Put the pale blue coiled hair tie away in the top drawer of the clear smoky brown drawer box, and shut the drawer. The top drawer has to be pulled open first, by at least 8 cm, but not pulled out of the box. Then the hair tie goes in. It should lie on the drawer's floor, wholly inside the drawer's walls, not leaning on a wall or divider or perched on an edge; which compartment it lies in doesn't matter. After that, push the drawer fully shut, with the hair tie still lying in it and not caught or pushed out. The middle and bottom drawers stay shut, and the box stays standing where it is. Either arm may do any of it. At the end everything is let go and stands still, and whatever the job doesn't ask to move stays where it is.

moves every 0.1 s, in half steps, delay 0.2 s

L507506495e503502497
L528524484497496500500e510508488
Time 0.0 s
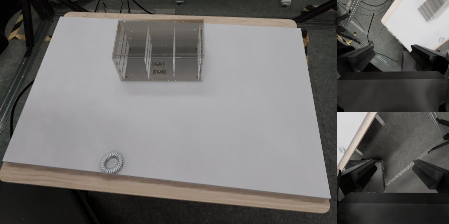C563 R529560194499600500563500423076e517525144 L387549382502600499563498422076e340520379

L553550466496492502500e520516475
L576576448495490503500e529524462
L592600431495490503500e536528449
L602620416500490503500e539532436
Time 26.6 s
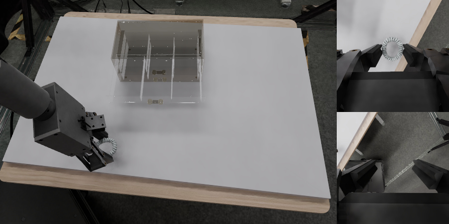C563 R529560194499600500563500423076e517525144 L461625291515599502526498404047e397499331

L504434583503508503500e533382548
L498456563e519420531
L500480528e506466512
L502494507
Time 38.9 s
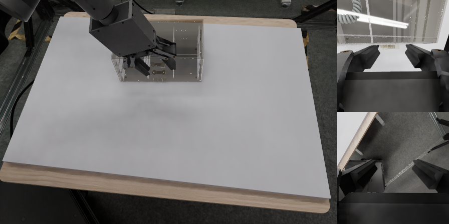C563 R529560194499600500563500423076e517525144 L490623340535593513594465497058e396501338

L500494482
L499490479e508482512
L501486480
L501482486
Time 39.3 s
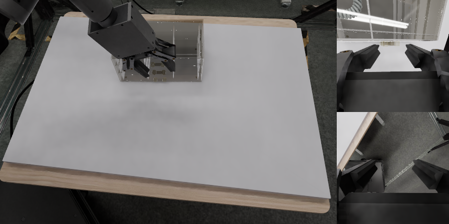C563 R529560194499600500563500423076e517525144 L489622337534593514594466497058e396500338

L501482486
L500480487
L500480484
L501480486
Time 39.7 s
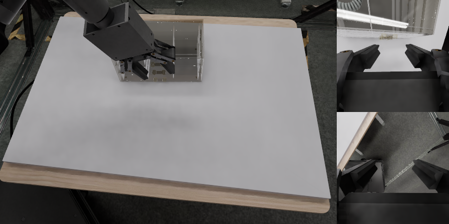C563 R529560194499600500563500423076e517525144 L489618333534593514594466497058e398497340

L501480486
L501480486
L500482487
L501490493
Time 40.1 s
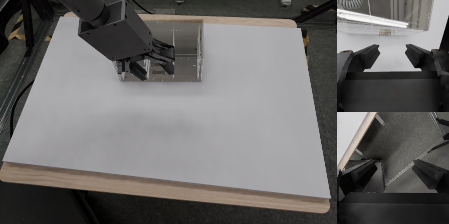C563 R529560194499600500563500423076e517525144 L489614330534593514594466497058e399494342

hold
hold
hold
hold
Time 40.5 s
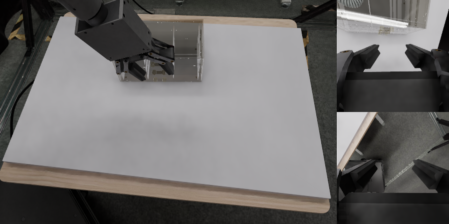C563 R529560194499600500563500423076e517525144 L489613329534593514594466497058e399493342

hold
hold
hold
hold
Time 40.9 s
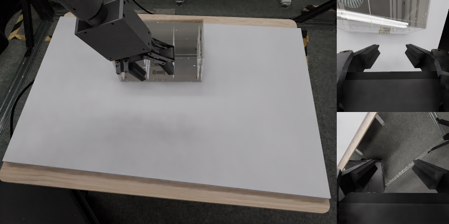C563 R529560194499600500563500423076e517525144 L489613329534593514594466497058e399493342

hold
hold
hold
hold
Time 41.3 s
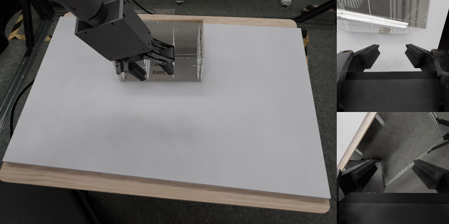C563 R529560194499600500563500423076e517525144 L489613329534593514594466497058e399493342

hold
hold
hold
hold
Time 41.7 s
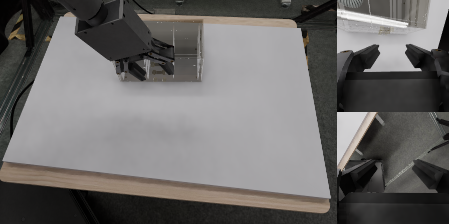C563 R529560194499600500563500423076e517525144 L489613329534593514594466497058e399493342

done
